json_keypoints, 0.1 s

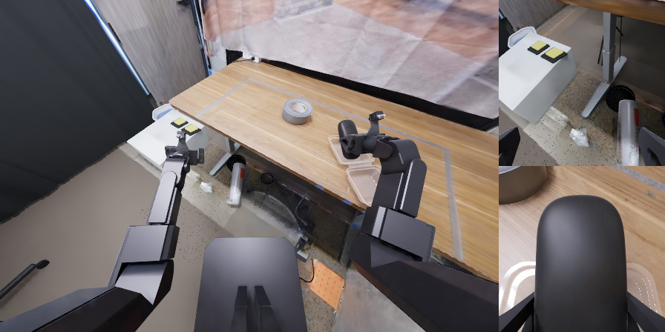R 602 -387 54, 78 10 -61, 13 -99 0, 64. L 615 285 -34, 85 10 -52, 3 -99 -15, 100. Base. Camera 223 26 471, 52 -2 -85, -1 -100 2
{"right": {"points": [507.6, -399.8, 127.1, 596.1, -345.8, 53.5, 607.3, -428.8, 53.8]}, "left": {"points": [513.2, 272.1, 27.9, 616.7, 225.7, -43.5, 613.4, 343.7, -25.1]}, "base": [0.0, 0.0, 0.000]}

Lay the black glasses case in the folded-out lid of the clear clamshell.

{"right": {"points": [506.3, -398.9, 122.1, 596.6, -364.7, 47.6, 602.4, -407.3, 47.5]}, "left": {"points": [513.2, 272.1, 27.9, 616.8, 225.7, -43.4, 613.5, 343.6, -25.0]}}
